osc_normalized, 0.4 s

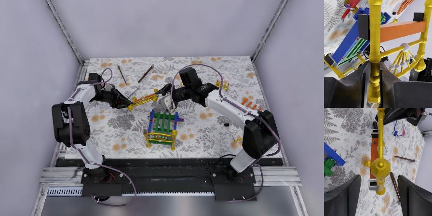R 305 37 217, 0 90 -44, 59 36 72, 48. L 322 187 142, 17 -79 -58, 56 -41 72, 12. Camera -180 10 949, 51 2 -86, 0 -100 -2

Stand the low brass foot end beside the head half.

[-0.007, 0.061, -0.032, -0.001, 0.008, 0.009, -0.15, 0.000, 0.000, 0.000, 0.000, 0.000, 0.000, 1.00]
